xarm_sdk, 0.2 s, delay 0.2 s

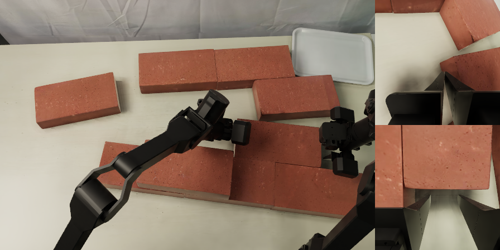R 304 -430 42, 6 27 -96, 98 -20 1, 45. L 390 -165 41, 32 -58 -75, -42 -79 43, 1. Camera -13 -17 975, 41 -3 -91, -7 -100 0
right.set_servo_cartesian([304.1, -430.1, 41.9, 179.7, -16.3, 78.8])
right.set_gripper_position(446)
left.set_servo_cartesian([389.6, -165.2, 41.1, 149.9, -30.1, -11.9])
left.set_gripper_position(10)

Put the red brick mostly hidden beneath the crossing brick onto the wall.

right.set_servo_cartesian([307.0, -413.3, 35.7, 179.7, -16.5, 78.8])
right.set_gripper_position(447)
left.set_servo_cartesian([386.2, -181.9, 36.2, 149.9, -30.1, -12.0])
left.set_gripper_position(25)
